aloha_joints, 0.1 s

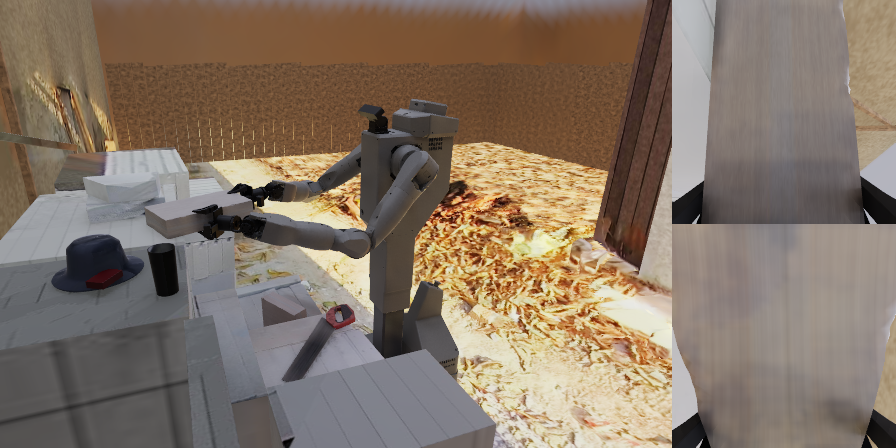R joints -46 -33 50 101 44 -29 21, 756 -36 650, 94 33 -4, 4 1 100, 73. L joints 45 8 -5 -64 110 31 -20, 912 152 647, 84 -55 1, -1 0 100, 73. Torso joints -240. Base. Camera 1004 1762 1193, -35 -87 -34, -93 37 0
[0.778, 0.142, -0.080, -1.119, 1.923, 0.549, -0.355, 0.81, -0.795, -0.580, 0.865, 1.756, 0.760, -0.506, 0.359, 0.81, -0.240, 0.000, 0.000, 0.000]

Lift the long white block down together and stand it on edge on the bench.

[0.795, 0.145, -0.081, -1.146, 1.911, 0.540, -0.365, 0.36, -0.785, -0.581, 0.855, 1.771, 0.778, -0.519, 0.291, 0.36, -0.240, 0.000, 0.000, 0.000]
